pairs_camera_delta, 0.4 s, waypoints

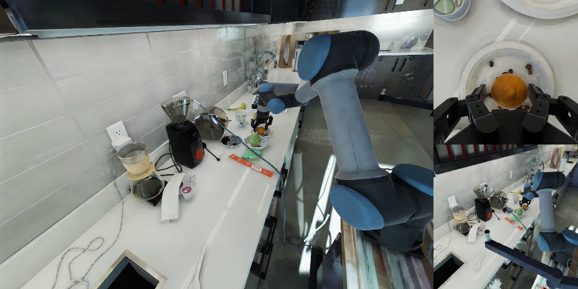R 288 -97 1139, 5 74 67, 98 -18 12, 63. Camera 591, -8 -84 -54

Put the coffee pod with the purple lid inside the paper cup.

position x=-3 y=-6 z=-13 grip=+2
